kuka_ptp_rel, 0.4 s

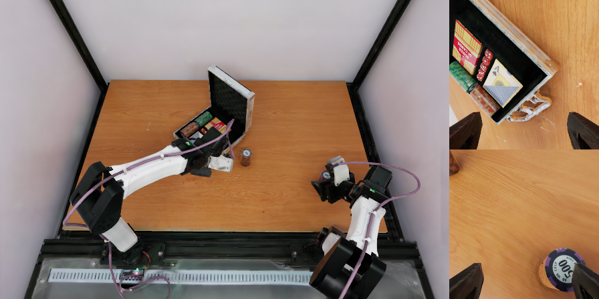R joints -35 51 25 -37 -43 -52, 225 -321 100, 67 37 -64, 47 -88 -1, 69. L joints -46 93 65 -39 -21 58, 301 76 116, 53 -3 -85, -83 16 -53, 68. Camera -178 1 952, 52 1 -85, 0 -100 -1

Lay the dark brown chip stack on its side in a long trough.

R: PTP_REL {A1 -12.46, A2 11.48, A3 3.87, A4 -5.90, A5 -4.02, A6 -17.23}
R: GRIP(69.7)
L: PTP_REL {A1 -4.61, A2 7.23, A3 7.57, A4 -4.00, A5 -3.52, A6 6.95}
L: GRIP(68.5)
